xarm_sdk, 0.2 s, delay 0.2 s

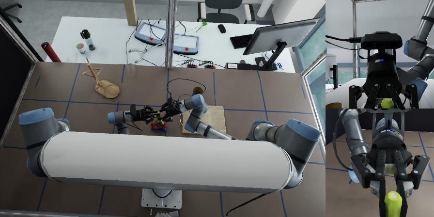R 424 46 206, -13 81 -58, 99 16 0, 54. L 420 55 254, 16 -99 0, -99 -16 0, 18. Camera -144 5 1489, 44 1 -90, 4 -100 1
right.set_servo_cartesian([424.3, 45.7, 206.5, 180.0, -54.8, 99.3])
right.set_gripper_position(518)
left.set_servo_cartesian([419.5, 55.0, 253.9, -29.1, -89.8, 128.5])
left.set_gripper_position(170)

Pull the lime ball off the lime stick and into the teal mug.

right.set_servo_cartesian([422.4, 46.9, 205.3, 180.1, -54.8, 99.3])
right.set_gripper_position(521)
left.set_servo_cartesian([419.4, 54.9, 254.2, -29.0, -89.8, 128.3])
left.set_gripper_position(0)
